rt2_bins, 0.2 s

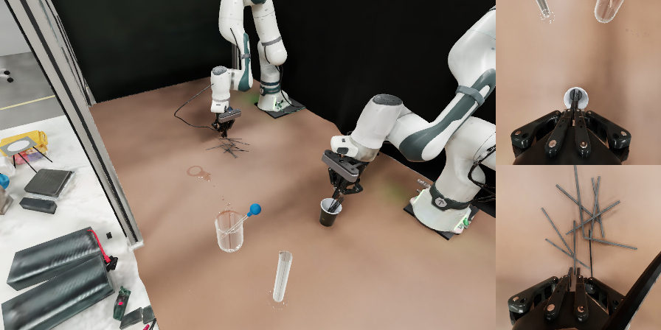R 402 -389 14, 0 0 -100, 100 1 0, 11. L 348 321 144, 18 -5 -98, 1 -100 6, 2. Camera 924 659 789, -41 -64 -65, -84 54 0

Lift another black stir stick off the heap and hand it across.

0 128 128 127 128 128 128 222 129 127 120 128 128 128 254
